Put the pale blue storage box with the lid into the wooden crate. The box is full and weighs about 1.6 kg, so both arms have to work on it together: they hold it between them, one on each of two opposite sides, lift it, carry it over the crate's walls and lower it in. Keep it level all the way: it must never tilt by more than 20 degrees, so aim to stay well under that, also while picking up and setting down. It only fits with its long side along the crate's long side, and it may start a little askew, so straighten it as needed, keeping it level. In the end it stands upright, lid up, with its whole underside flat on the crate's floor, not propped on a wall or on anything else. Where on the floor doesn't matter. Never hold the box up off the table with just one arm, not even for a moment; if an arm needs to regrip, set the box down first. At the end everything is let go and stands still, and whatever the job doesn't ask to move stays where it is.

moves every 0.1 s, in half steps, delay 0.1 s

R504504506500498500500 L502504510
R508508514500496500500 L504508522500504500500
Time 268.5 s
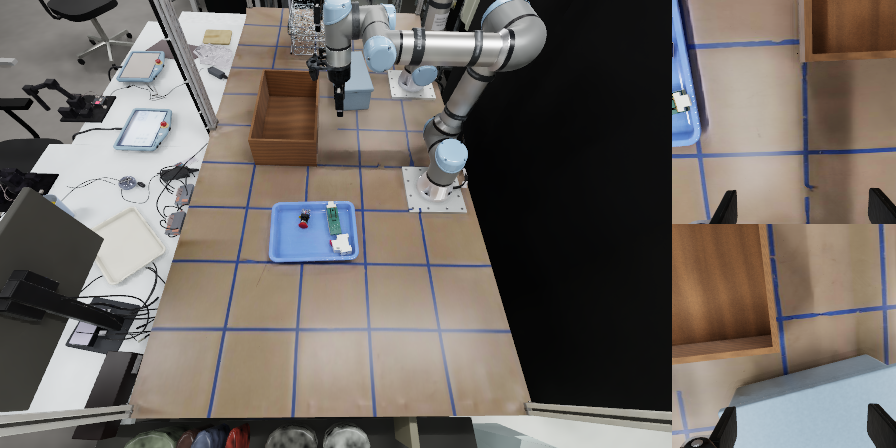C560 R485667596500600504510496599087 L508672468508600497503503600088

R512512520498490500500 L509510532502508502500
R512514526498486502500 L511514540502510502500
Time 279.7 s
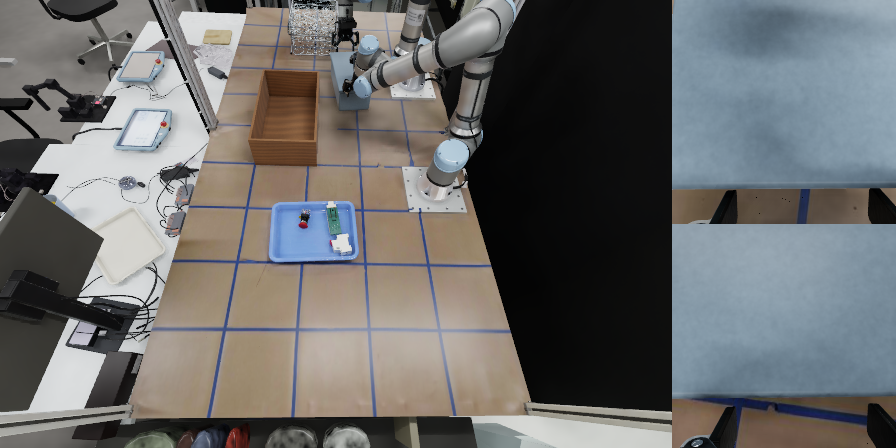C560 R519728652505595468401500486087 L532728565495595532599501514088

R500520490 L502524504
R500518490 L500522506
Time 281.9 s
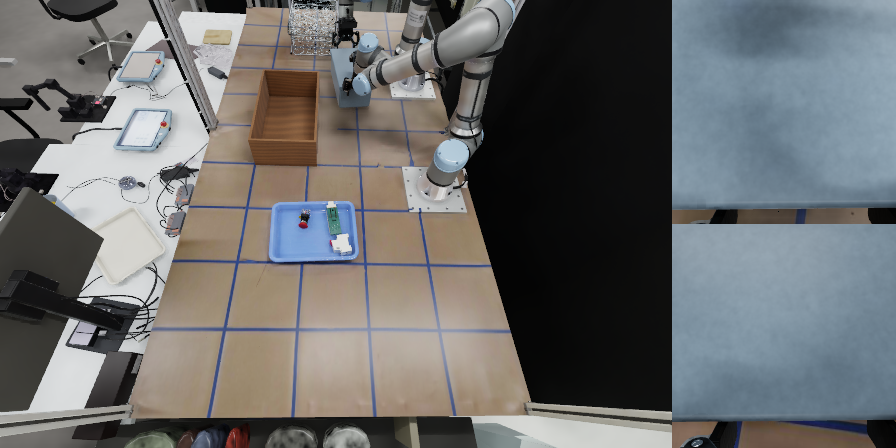C560 R520725649505595468401500486087 L532725567496595531599500514088

R486410476498506500500 L470408483502506500500
R481400466498508500500 L457396473502508500500
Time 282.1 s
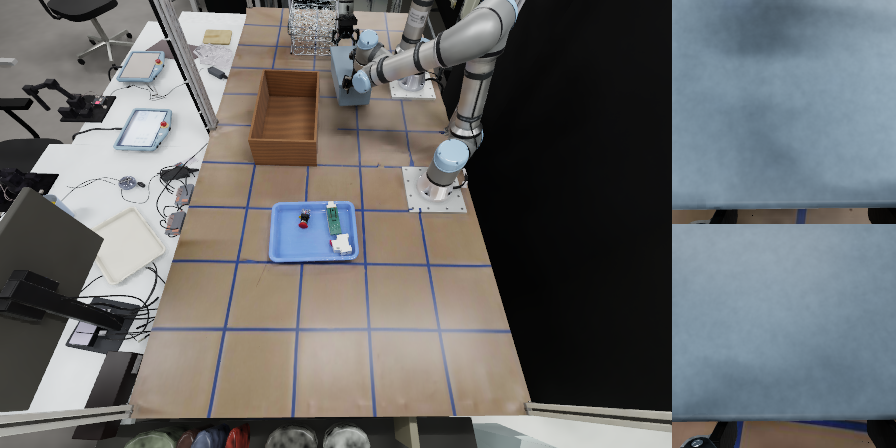C560 R519721649505595468401500486087 L531721567496595531599500514088

R477394460498510500500 L447390465502510502500
R475390454498512500500 L443386461502512502500
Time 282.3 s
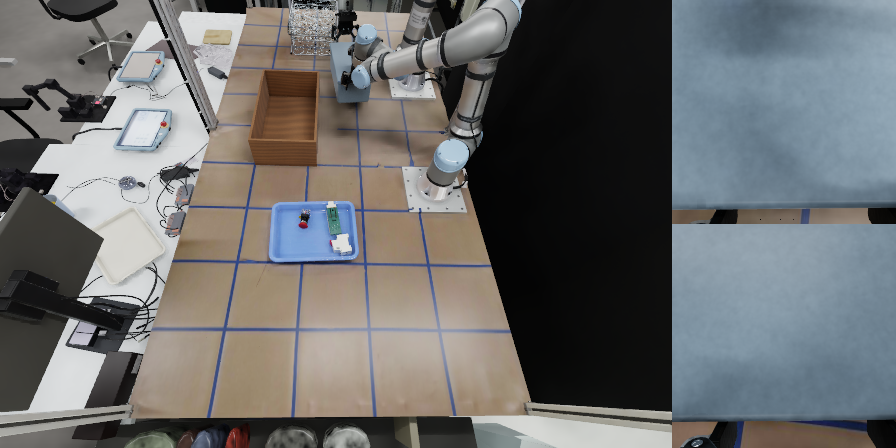C560 R518716647504595468401500488087 L529717565497595531599499512088

R475388452500512500500 L439384459502512502500
R473388450500512502500 L439384457502512502500
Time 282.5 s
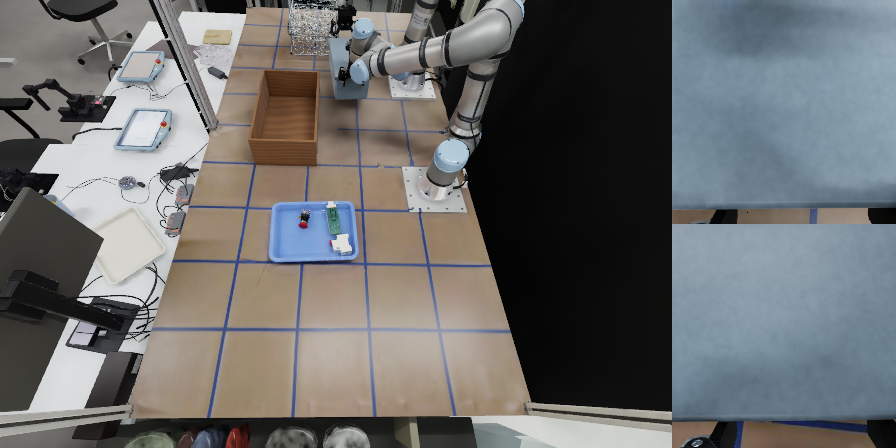C560 R517710645504595468400501490087 L525711563497595531600500510088

R475392452500512502500 L441388459502512500500
R475396452498512502500 L443392461502512500500
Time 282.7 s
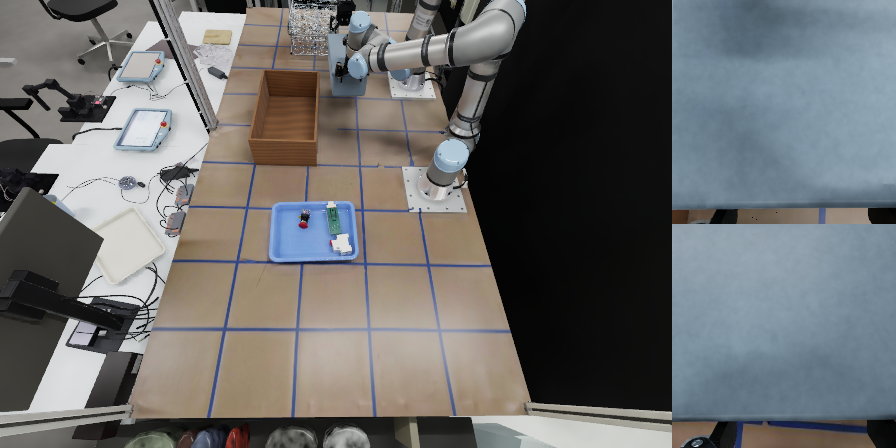C560 R515702642503595468400500493087 L521702559498595531600500507088

R477412456498510500500 L449408467502510500500
R479426460498508500500 L455422471502508500500
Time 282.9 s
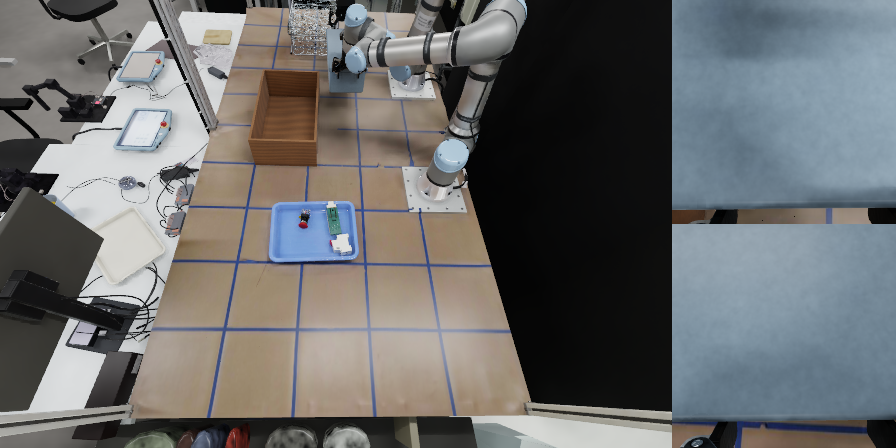C560 R514697640502595468400500495087 L518698558499595531600500505088

R477438460498506500500 L457436471502506502500
R473446458 L459444469
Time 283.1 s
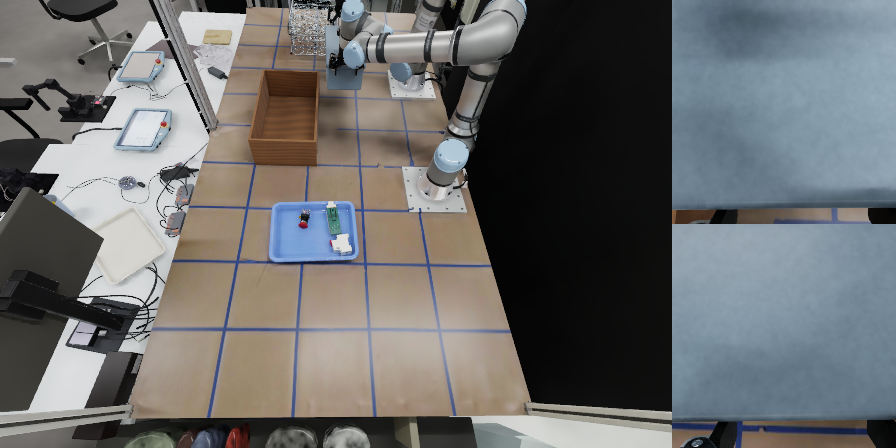C560 R513693638501595468400500497087 L515693556500595531600499503088

R471456459498504500500 L459454469502504502500
R469466457 L461464467
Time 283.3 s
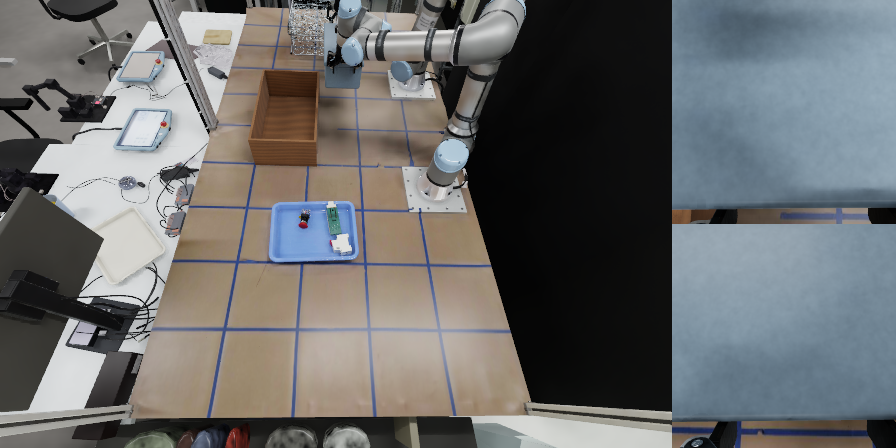C560 R511689636501595468400500499087 L512690553500595532600500502088

R469474459 L461470469
R469480459 L463476469
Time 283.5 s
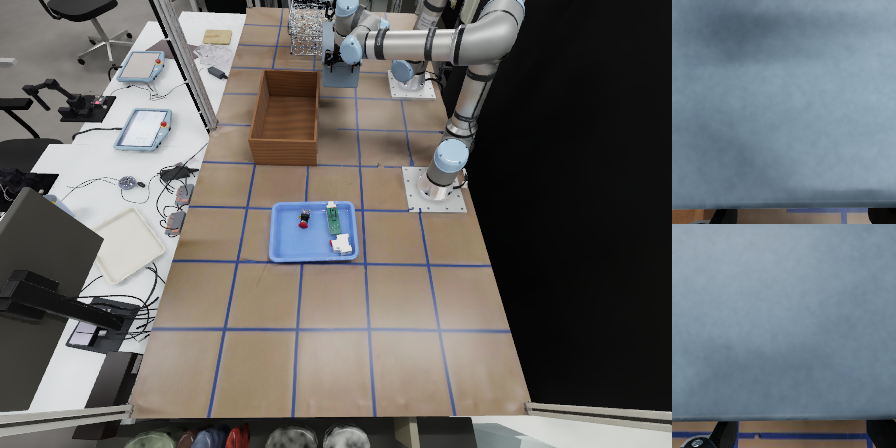C560 R509688634501595468400500499087 L510688551500595532600500501088

R467486459 L463482469
R467490459 L465486469
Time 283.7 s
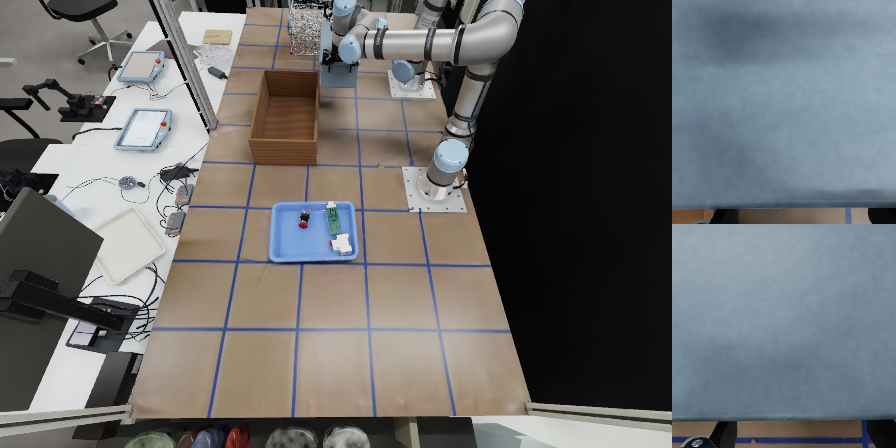C560 R508687632501595468400501499087 L508687549500595532600500501088

R465492459 L465490469
R463494457 L465492469
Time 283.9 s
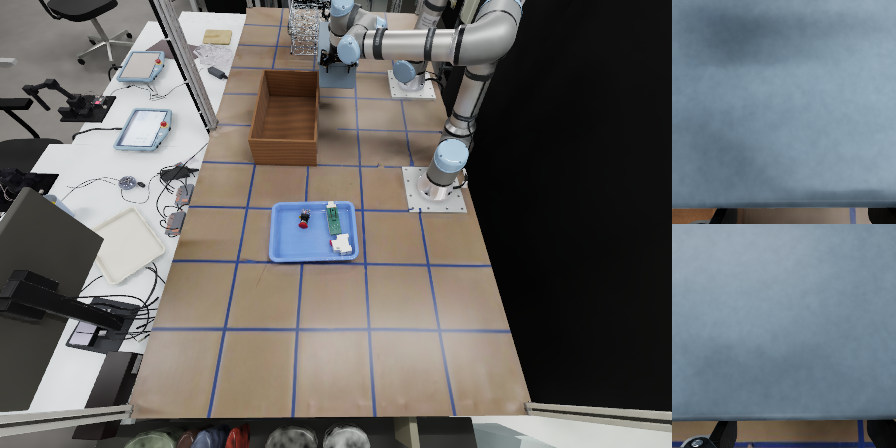C560 R506686630501595468400501500087 L506687547500595532600500501088

R463494459 L465494469
R463496457 L463494469
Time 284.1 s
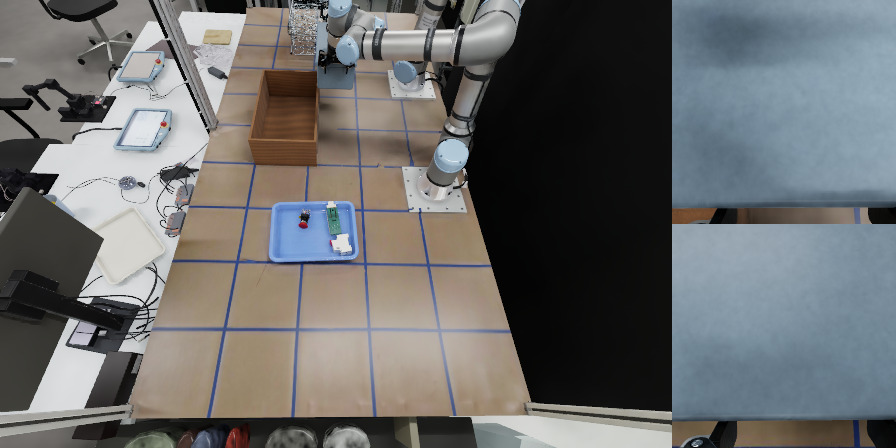C560 R504686628501595468400501500087 L504686545500595532600500501088

R463496457 L463496469
R463496457 L463496469
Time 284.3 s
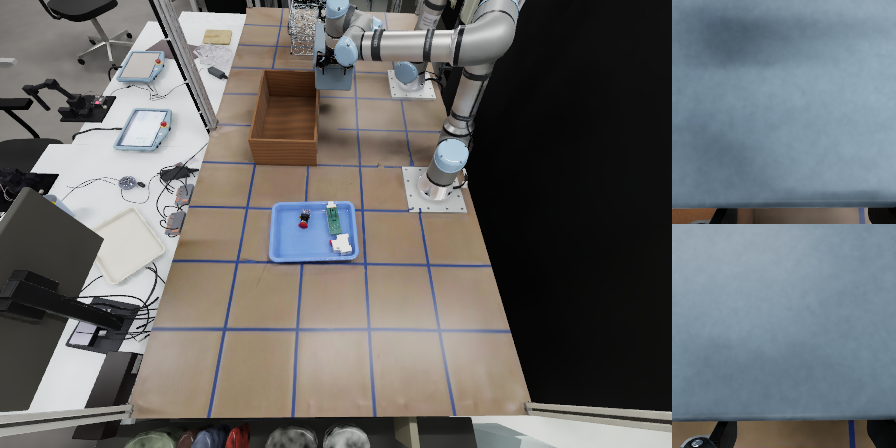C560 R501686625501595468400501500087 L502686543500595532600500501088

R463496457 L463496469
R465496457 L465496469
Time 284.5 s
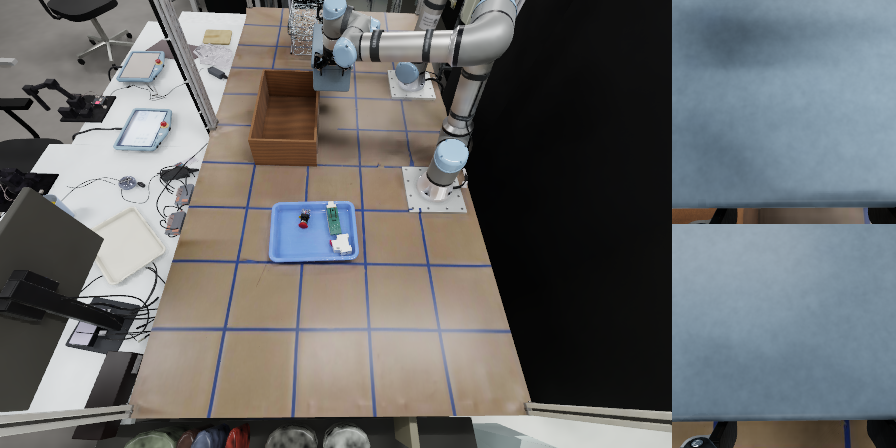C560 R499686624501595468400501500087 L500686541500595532600500501088

R465496457 L465496469
R465496457 L465496469
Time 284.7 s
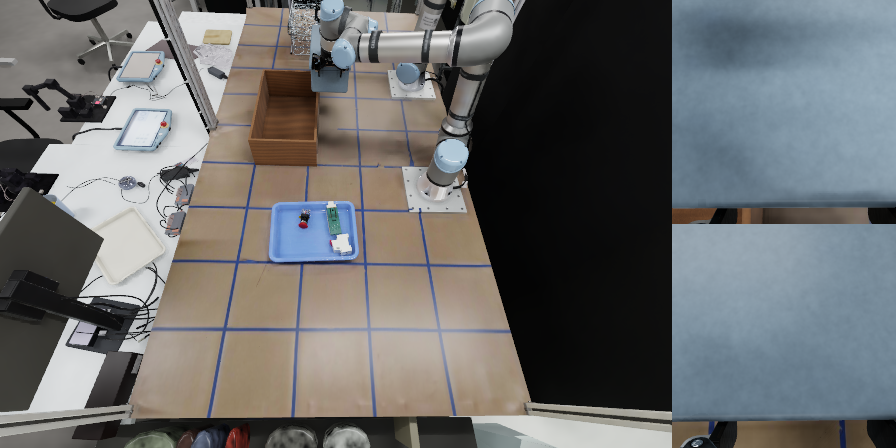C560 R497686622501595468400501500087 L498686539500595532600500501088

R463494457 L465496469
R463494457 L463496469
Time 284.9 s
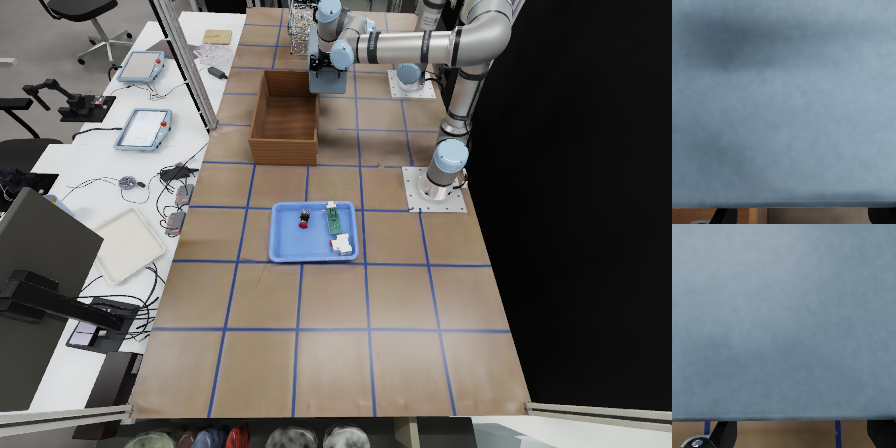C560 R495686620501595468400501500087 L496686537500595532600500501088

R463494457 L465496469
R463496457 L465496469
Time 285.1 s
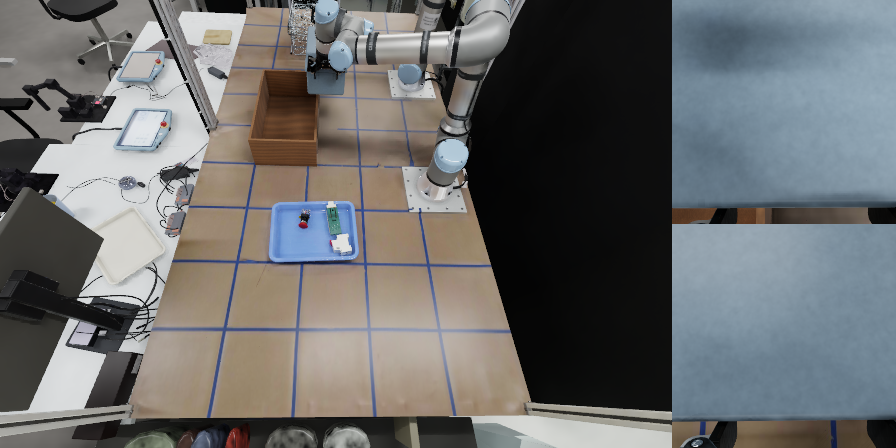C560 R493686618501595468400501500087 L494686535500595532600500501088

R463496457 L465496469
R463496457 L465496469
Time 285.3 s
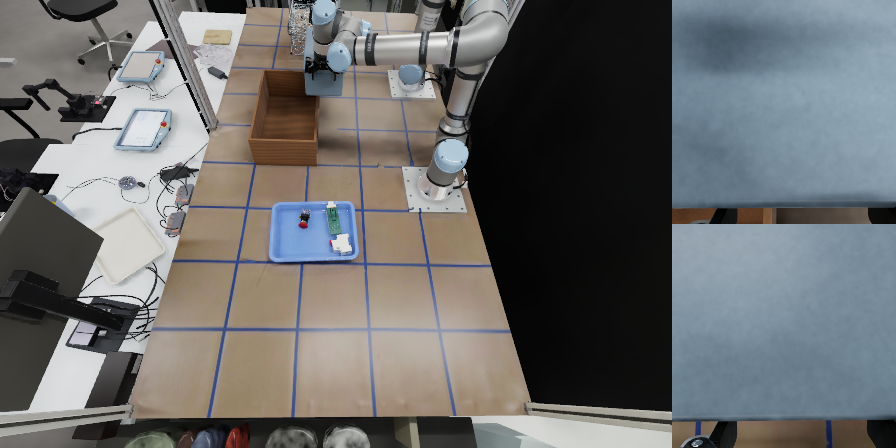C560 R491686616501595468400501500087 L492686533500595532600500501088

R463496457 L463496469
R465496457 L465496469
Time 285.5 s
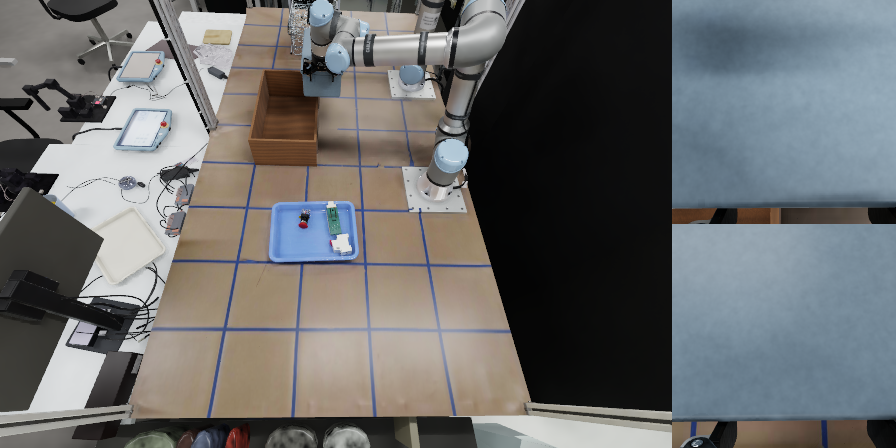C560 R489686613501595468400501500087 L489686531500595532600500501088

R465494457 L465496469
R465494457 L465496469
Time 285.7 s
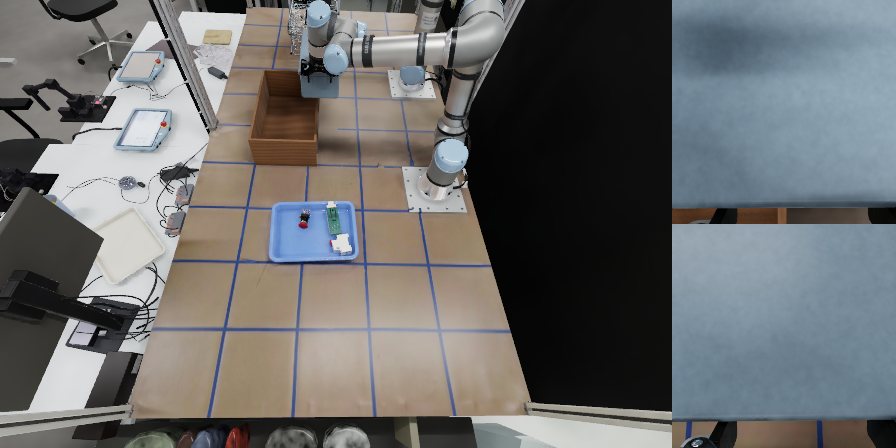C560 R487686611501595468400501500087 L487686528500595532600500501088

R463494457 L463496469
R463494455 L463496469
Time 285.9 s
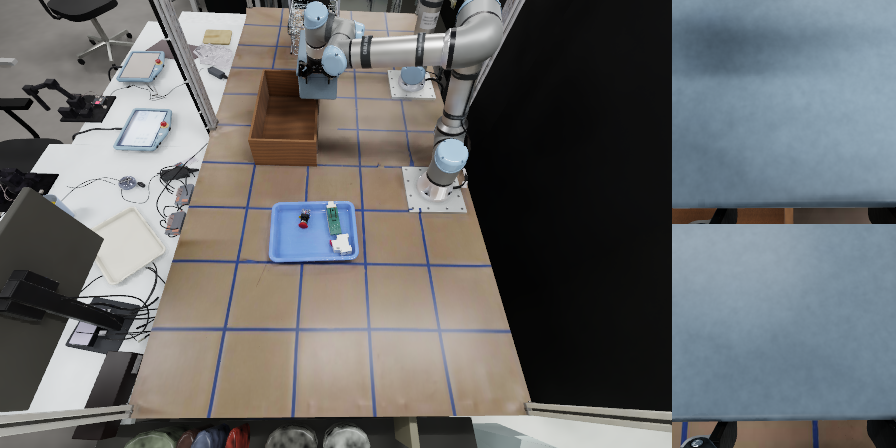C560 R485686609501595468400501500087 L485686526500595532600500501088

R463496457 L463496469
R465496455 L465496469
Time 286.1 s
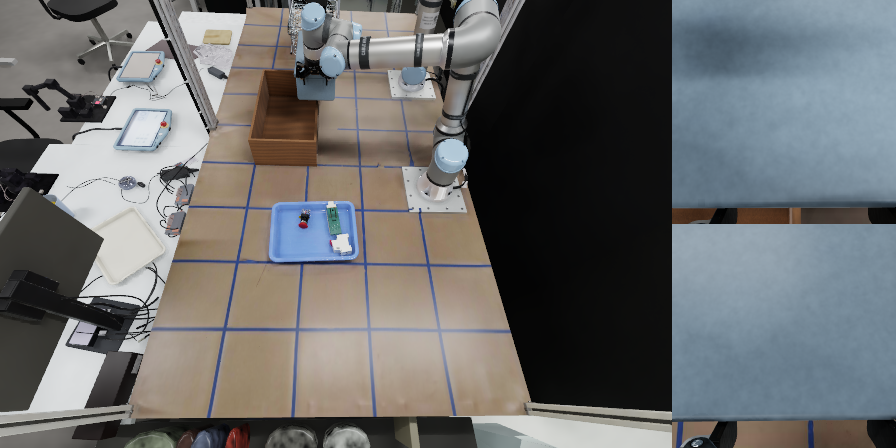C560 R483686607501595468400501500087 L483686524500595532600500501088

R465496455 L465496469
R465494455 L465496469
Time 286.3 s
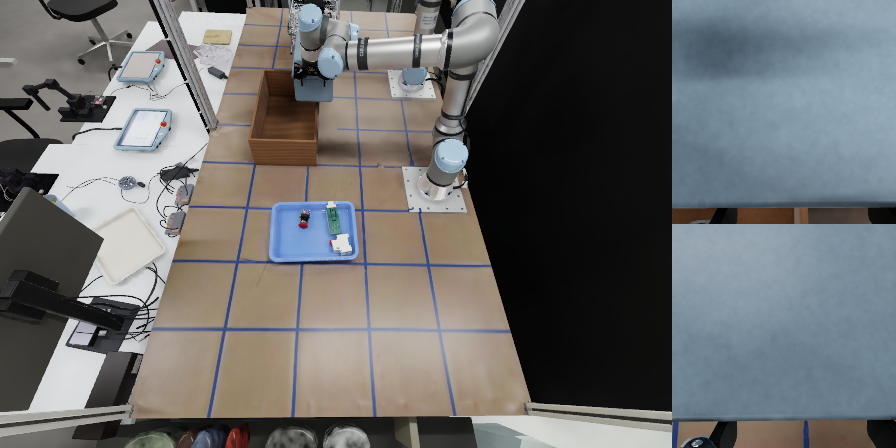C560 R480686605501595468400501500087 L480686522500595532600500501088

R463494455 L465496469
R465494457 L465496469
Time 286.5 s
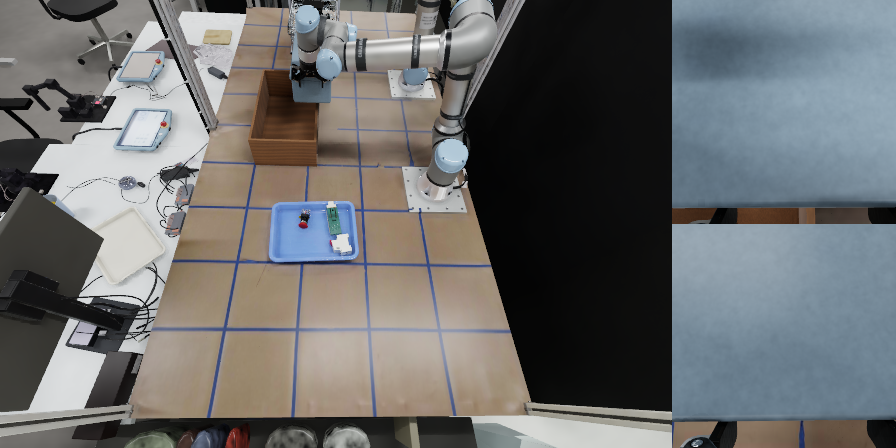C560 R479686603501595468400501500087 L479686520500595532600500501088

R463494455 L465496469
R465494455 L465496469
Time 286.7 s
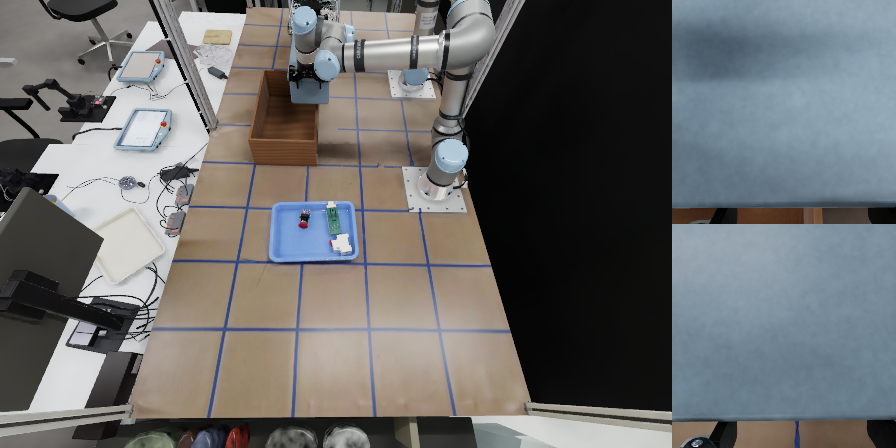C560 R476686601501595468400501500087 L477686518500595532600500501088

R463494455 L465496469
R463496455 L465496469
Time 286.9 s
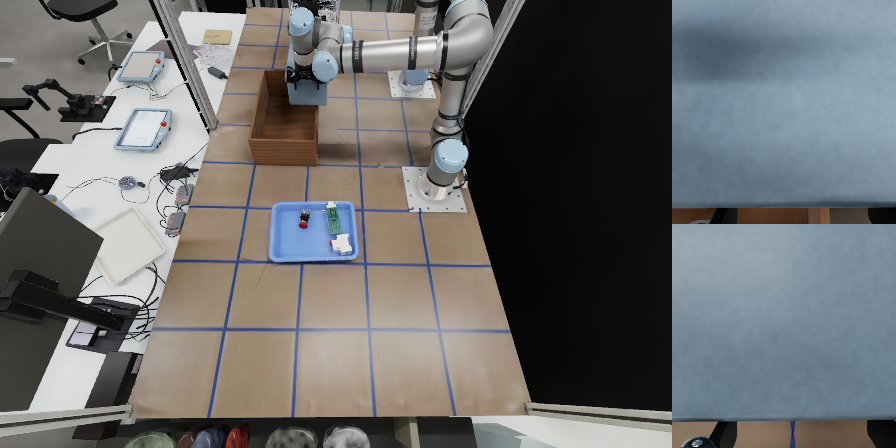C560 R474686599501595468400501500087 L475686516500595532600500501088

R465496457 L465498471
R465496457 L465498471
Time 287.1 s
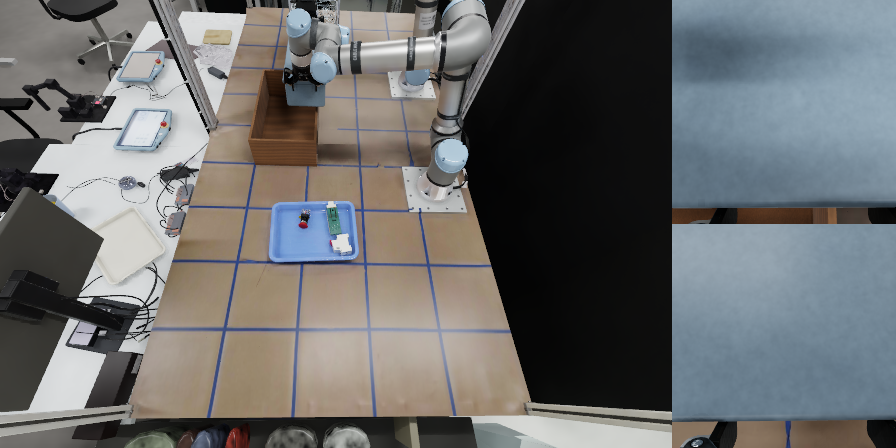C560 R472686596501595468400501500087 L472686513500595532600500501088

R465494457 L465498471
R465494455 L465498469
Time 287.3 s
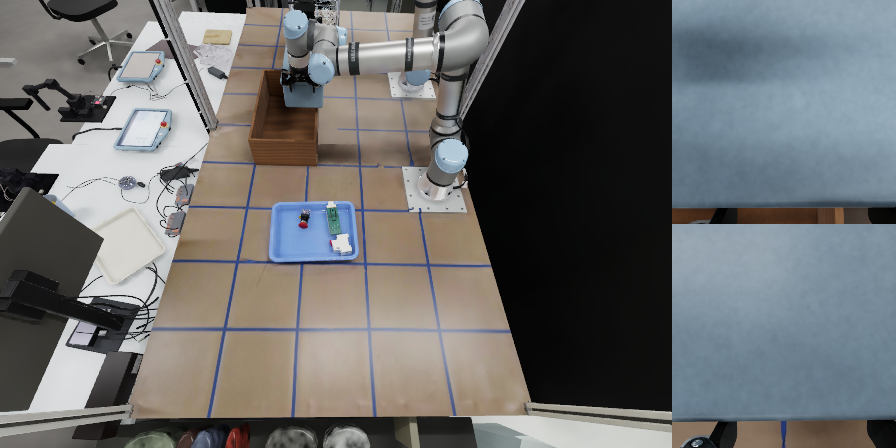C560 R470686595501595468400501500087 L471686512500595532600500501088

R463494455 L463496469
R463494455 L465496469
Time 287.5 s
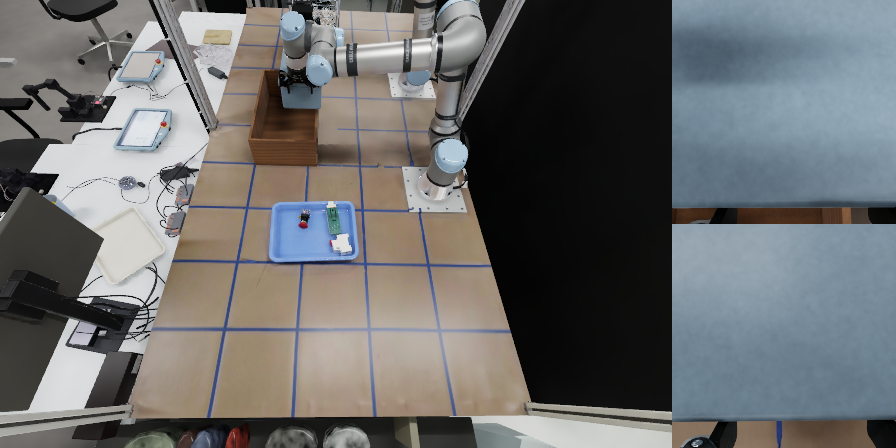C560 R468686593501595468400501500087 L468686510500595532600500501088

R465496455 L465498469
R465498455 L465500469
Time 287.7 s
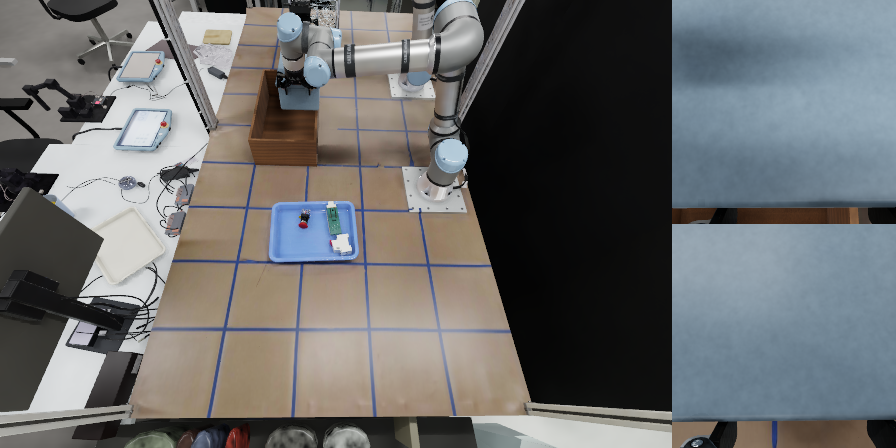C560 R466686590501595468400501500087 L466686507500595532600500501088

R465500455 L465504471
R465502455 L465504471
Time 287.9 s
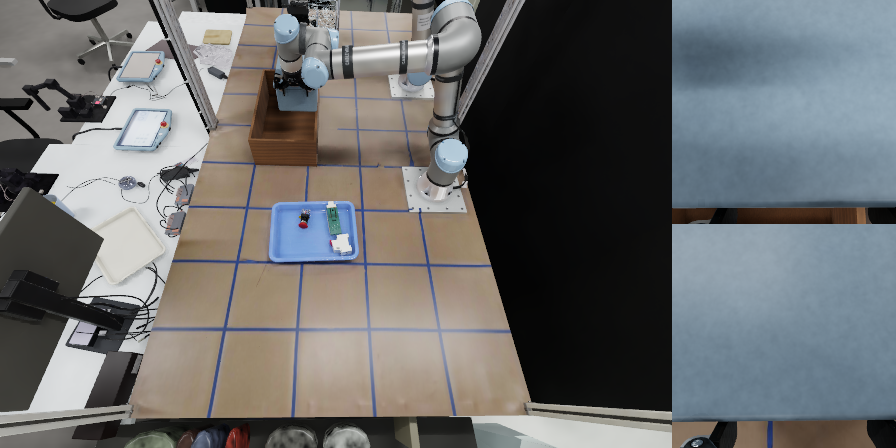C560 R464687588501595468400501500087 L464686505500595532600500501088

R465502455 L465506471
R465506455 L467508471
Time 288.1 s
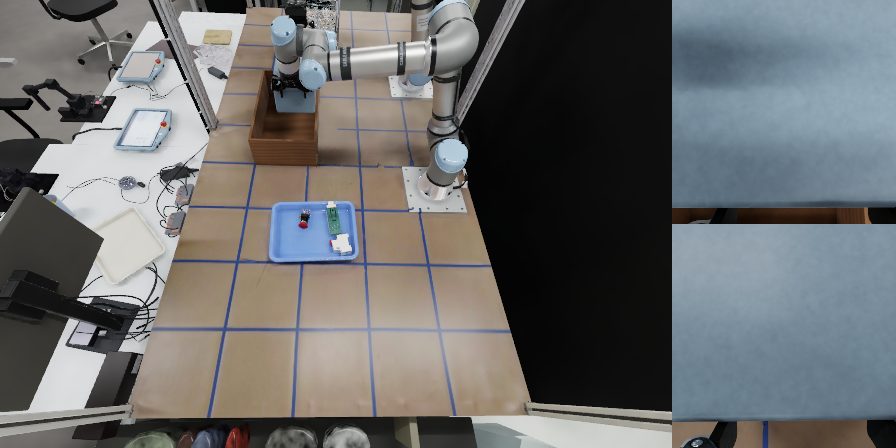C560 R462687586501595468400501500087 L462687503500595532600500501088

R467510457 L467512471
R467512457 L467514473
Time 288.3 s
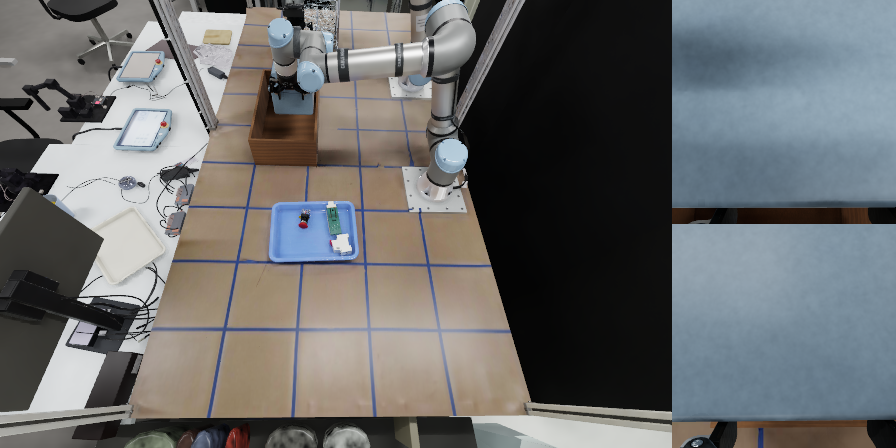C560 R460688584501595468400501500087 L460687501500595532600500501088

R467514457 L469516473
R469518459 L470520475
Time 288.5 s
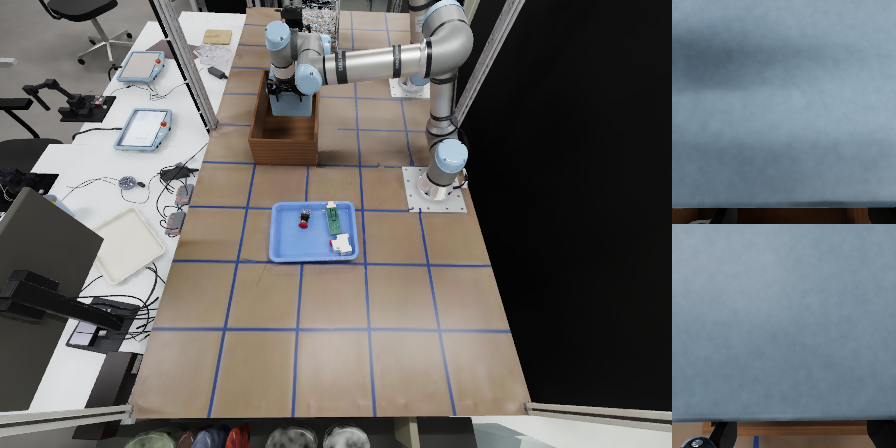C560 R458689582501595468400501500087 L458688499500595532600500501088

R471522461 L472524477
R473526462 L474528478
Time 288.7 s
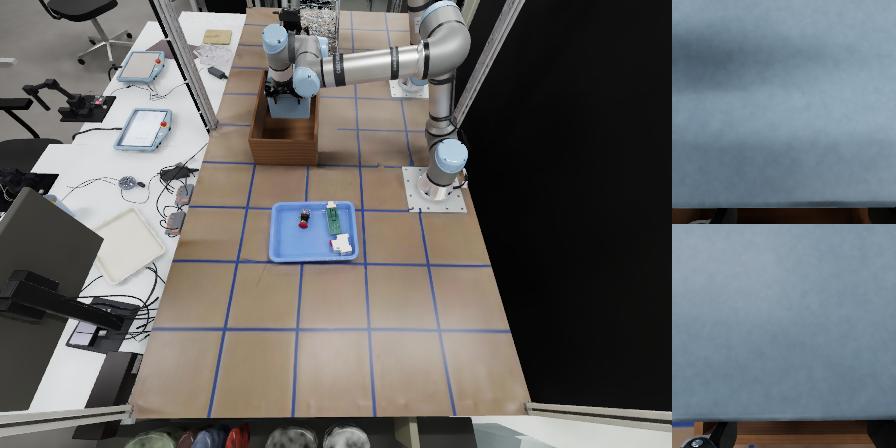C560 R456690580501595468400501500087 L456690497500595532600500501088

R475528464 L476530480
R477530466 L478534482
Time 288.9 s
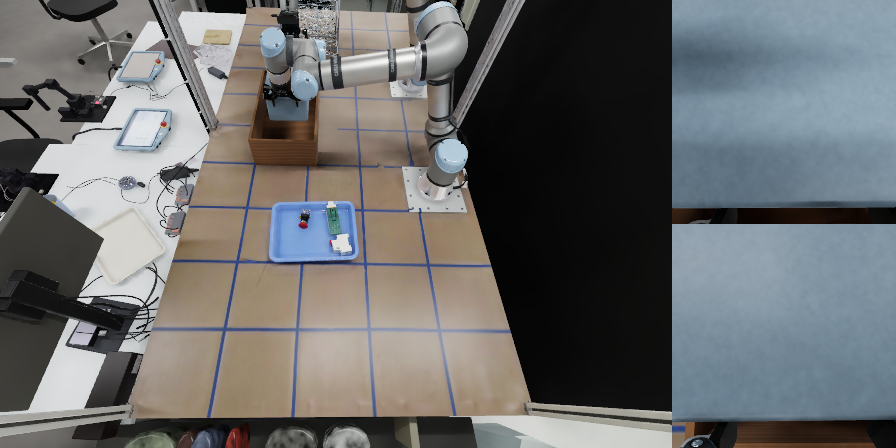C560 R454692579501595468400501500087 L455692496500595532600500501088

R479534470 L480536486
R481536472 L484540488
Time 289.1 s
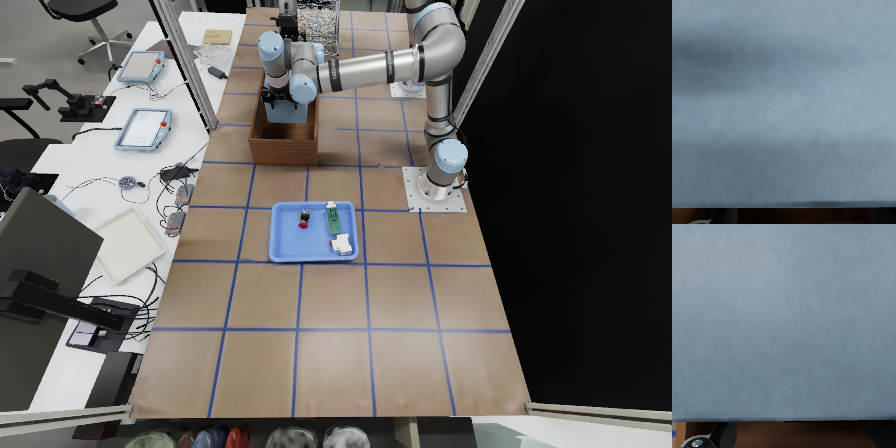C560 R453694577501595468400501500087 L453693494500595532600500501088

R483538472 L486542490
R488540476 L490546492
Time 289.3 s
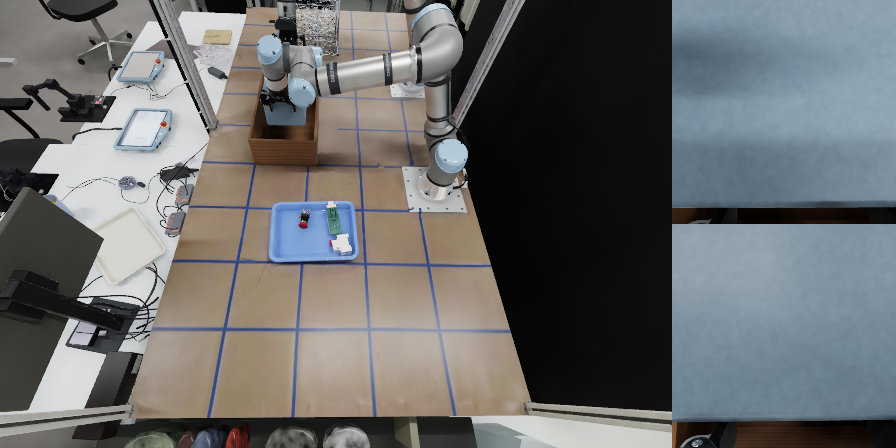C560 R452696576501595468400501500087 L452696493499595532600500501088

R492542478 L492546494
R494544480 L494548496
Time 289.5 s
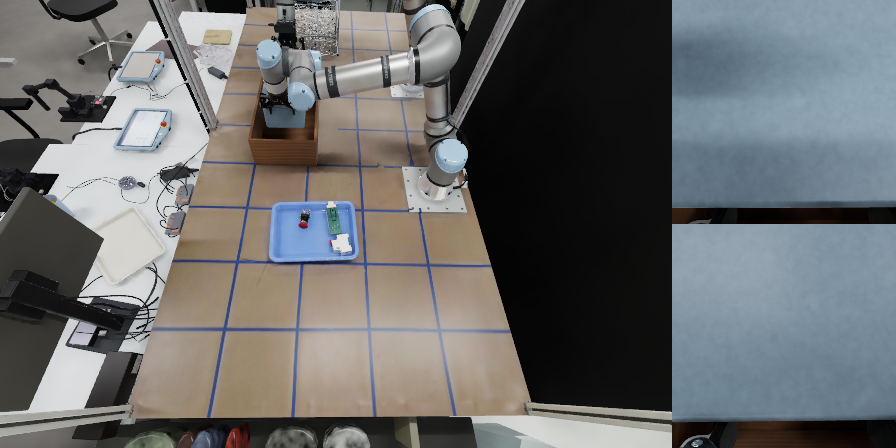C560 R451699576501595468400501500087 L451698493499595532600500501088

R496544482 L496548498
R496544482 L496548500
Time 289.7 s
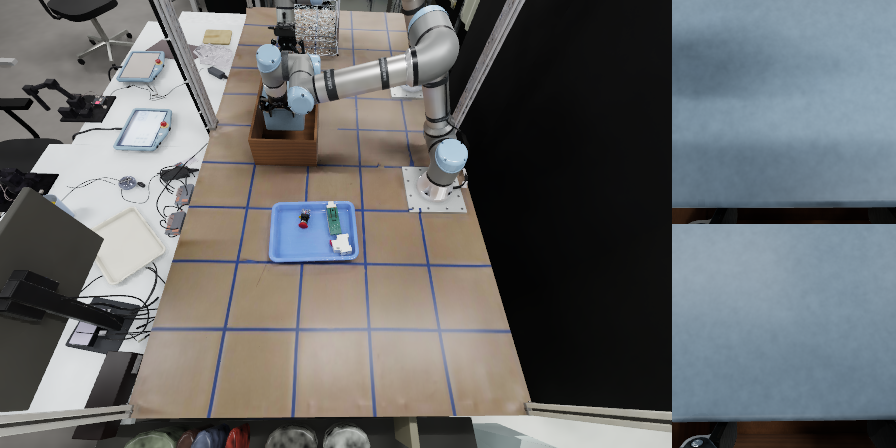C560 R450702575501595468400501500087 L451701492499595532600500501088

R498544484 L498548500
R498546486 L498550502
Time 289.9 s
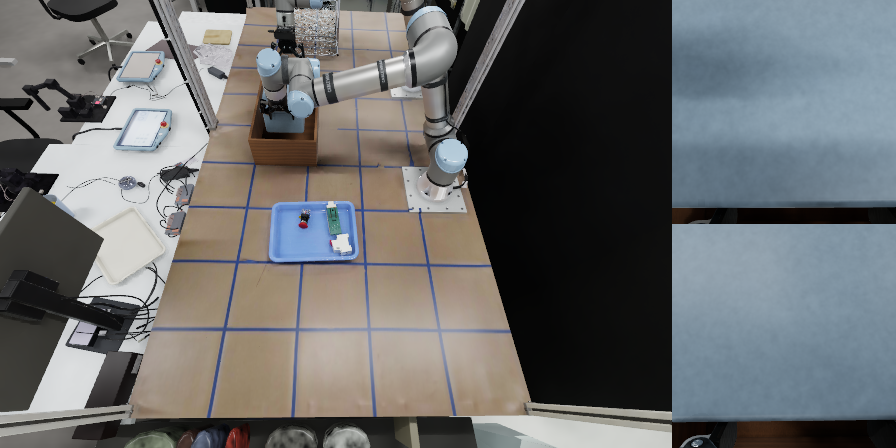C560 R450705575501595468400501500087 L450704492499595532600500501088

R500546486 L500550504
R500546488 L502550504
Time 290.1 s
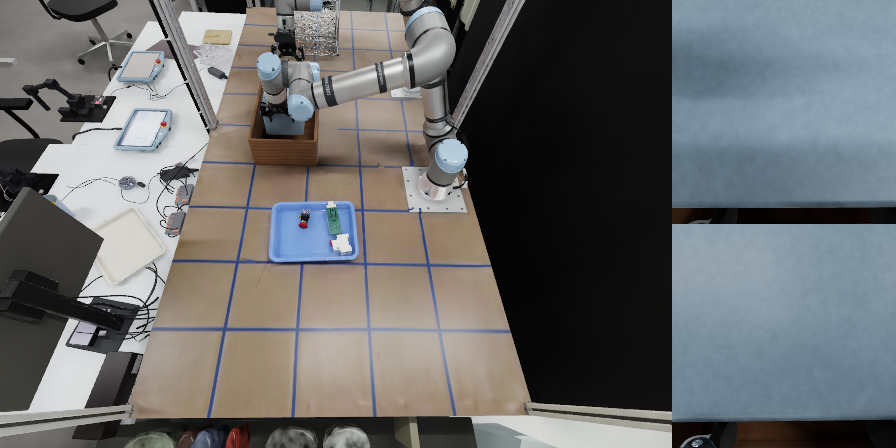C560 R450708574501595468400501500087 L450708491499595532600500501088

R502546488 L502550504
R502546488 L502550504
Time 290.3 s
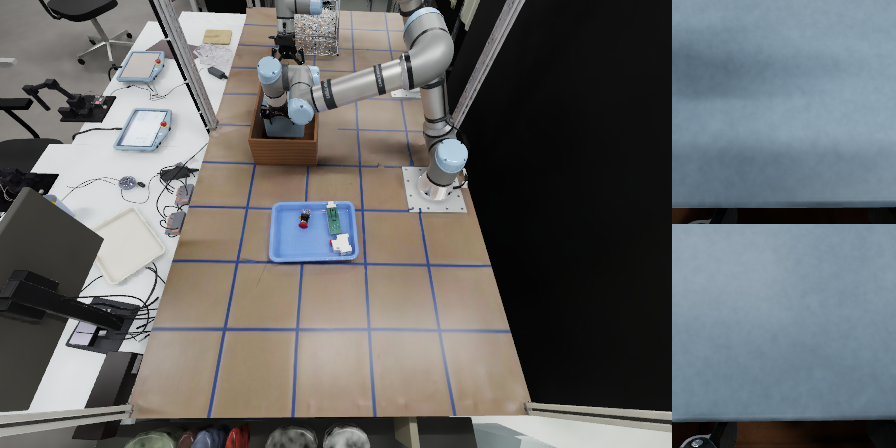C560 R450711574501595468400501500087 L450710491499595532600500501088

R502546488 L502548506
R502544488 L502548506
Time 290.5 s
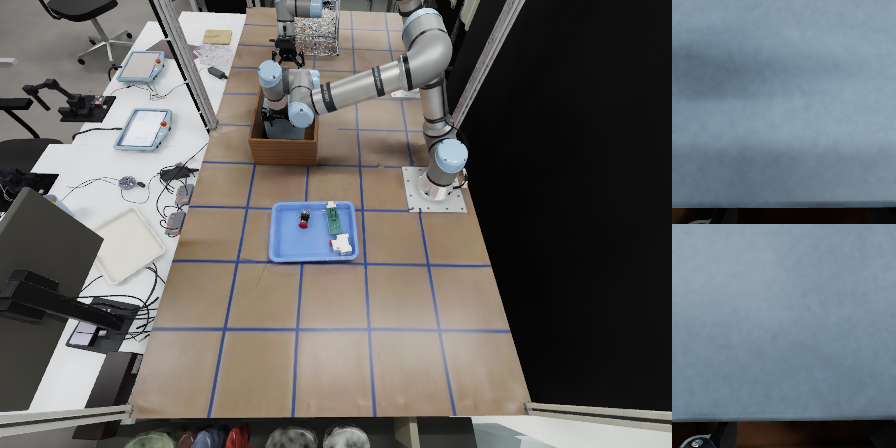C560 R450714574501595468400501500087 L450713491499595532600500501088

R502542488 L502544506
R502538488 L502542506
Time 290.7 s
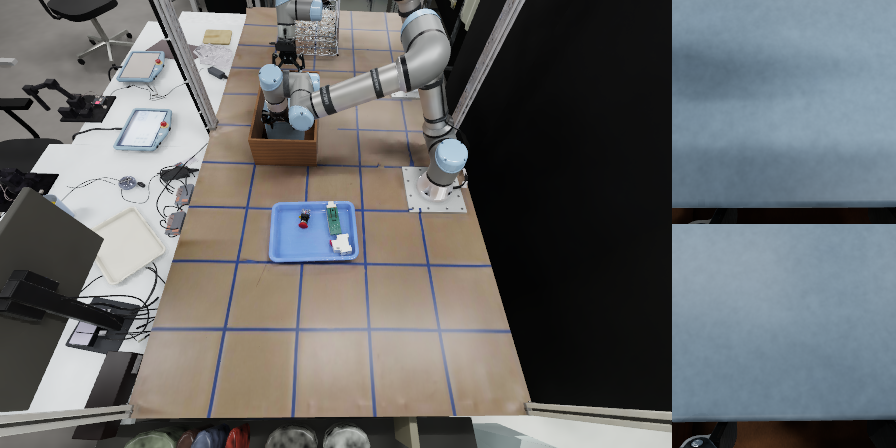C560 R450717574501595468400501500087 L450716491499595532600500501088

R502534488 L502538506
R502532488 L502534506
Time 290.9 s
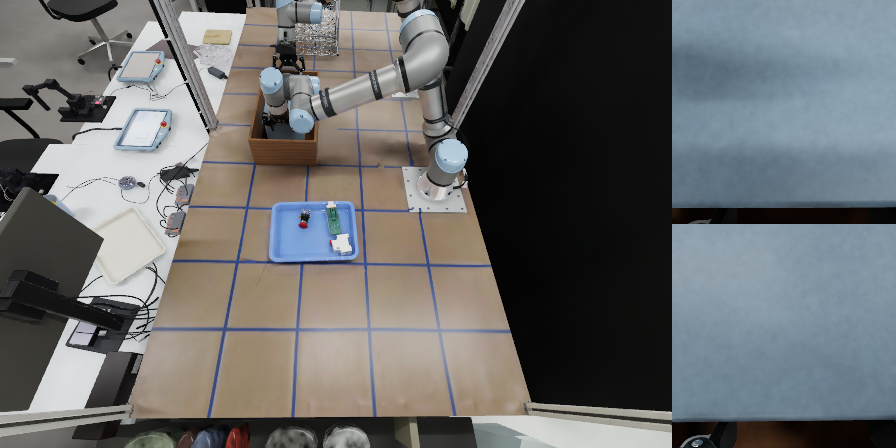C560 R450720574501595468400501500087 L450719491499595532600500501088

R502528488 L502532506
R502526488 L502528506
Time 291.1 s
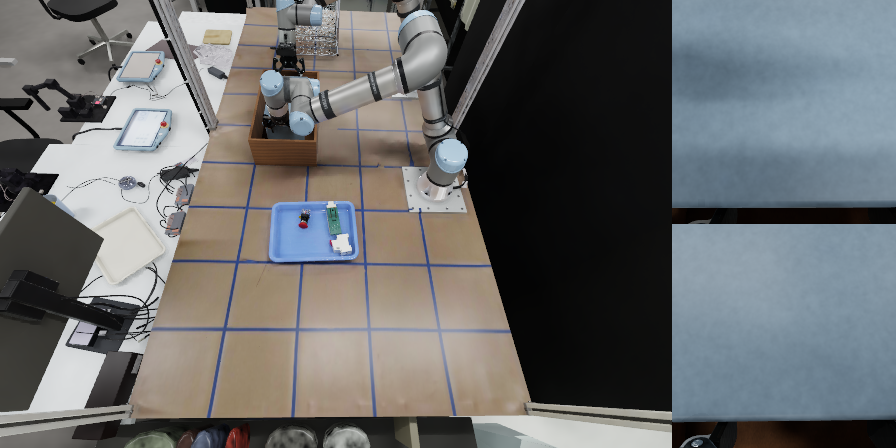C560 R450721574501595468400501500087 L450721491499595532600500501088

R502522488 L502526506
R500520488 L502522506
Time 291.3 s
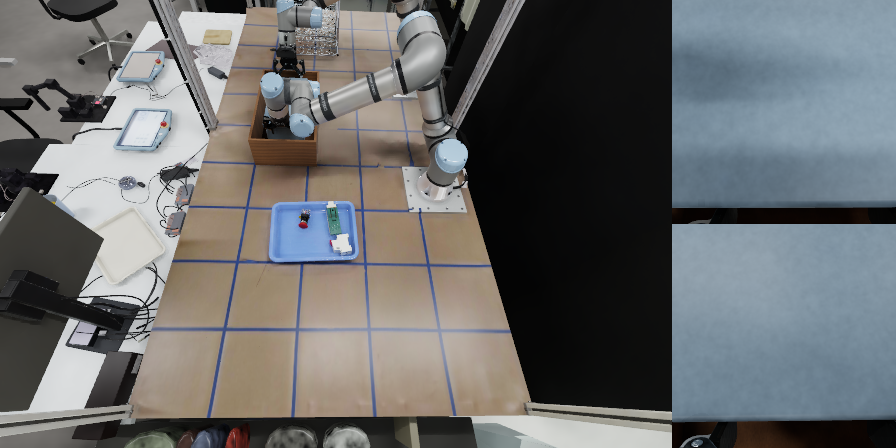C560 R450723574501595468400501500087 L450723491499595532600500501088

R500518488 L502520506
R502516488 L502518506
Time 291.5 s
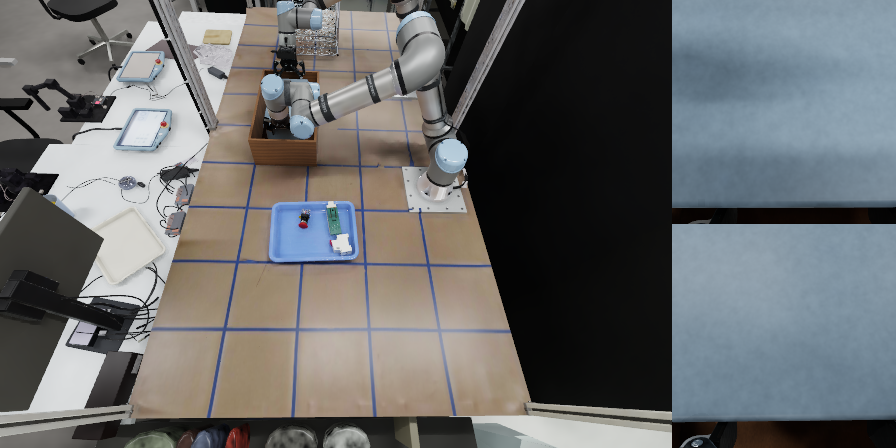C560 R450724574501595468400501500087 L450724491499595532600500501088

R502514488 L502516506
R502510488 L502512506
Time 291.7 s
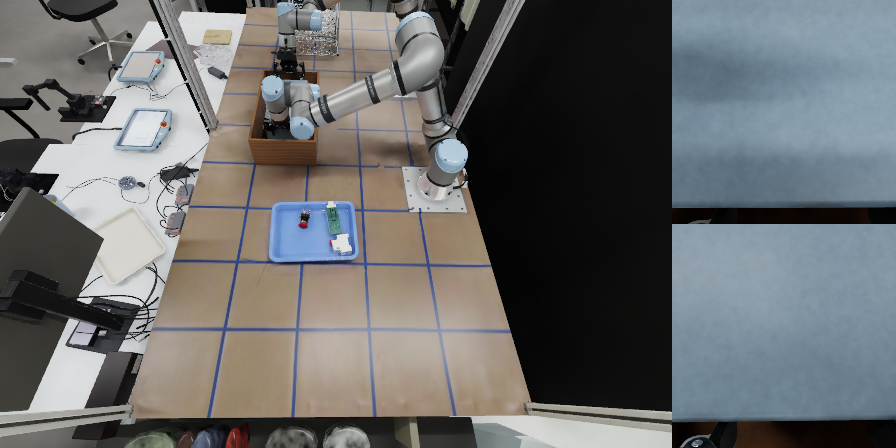C560 R450726574501595468400501500087 L450725491499595532600500501088

R502508488 L502512506
R502508488 L502510506
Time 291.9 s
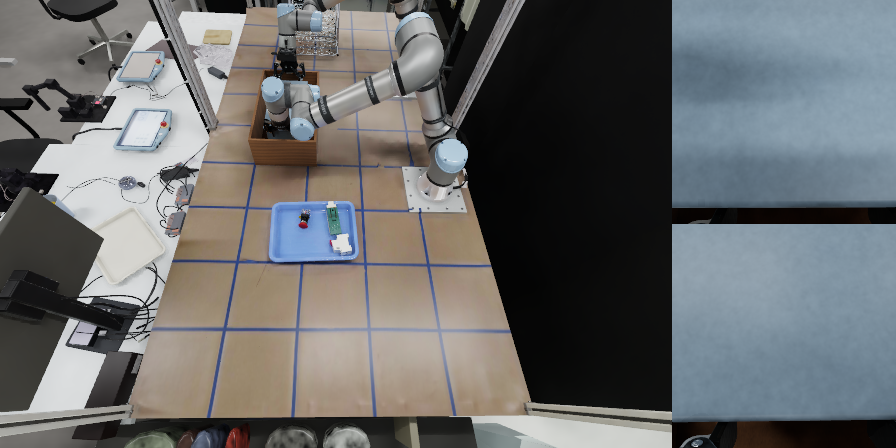C560 R450727574501595468400501500087 L450726491499595532600500501088

R502506488 L502510506
R502506488 L502510506
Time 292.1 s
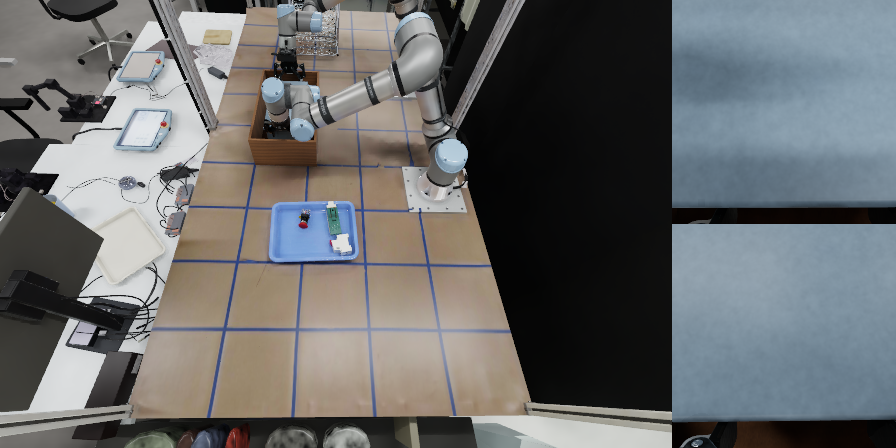C560 R450727574501595468400501500087 L450727491499595532600500501088

R502506488 L502508506
R502504488 L502506506
